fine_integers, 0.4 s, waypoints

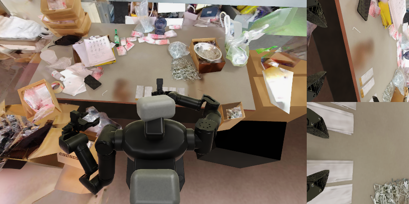R 505 -40 37, 60 -1 -80, -2 -100 0, 70. L 268 436 142, 75 -34 -58, -40 -92 2, 92. Camera -192 -2 1231, 46 1 -89, -1 -100 -1
50494,-4050,3692,29745,-296,9817,6987,26834,43571,14232,25658,-5140,13241,9240

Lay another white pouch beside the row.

50074,4830,2812,29034,-3169,9514,7038,26834,43570,14232,25658,-5140,13241,9240
